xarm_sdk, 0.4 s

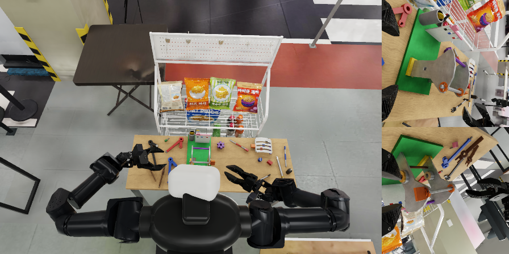R 314 -187 152, 57 80 -18, 48 -14 87, 38. L 384 152 147, 24 -85 -47, -96 -28 0, 80. Camera -112 20 1347, 50 -1 -86, 0 -100 1
right.set_servo_cartesian([313.7, -186.6, 151.7, 101.7, -27.7, 139.2])
right.set_gripper_position(347)
left.set_servo_cartesian([383.7, 151.5, 147.4, 179.6, -62.1, -73.7])
left.set_gripper_position(722)

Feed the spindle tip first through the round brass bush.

right.set_servo_cartesian([303.8, -241.9, 134.6, 108.4, -36.0, 121.9])
right.set_gripper_position(352)
left.set_servo_cartesian([383.7, 151.6, 147.1, 179.6, -62.1, -73.7])
left.set_gripper_position(730)
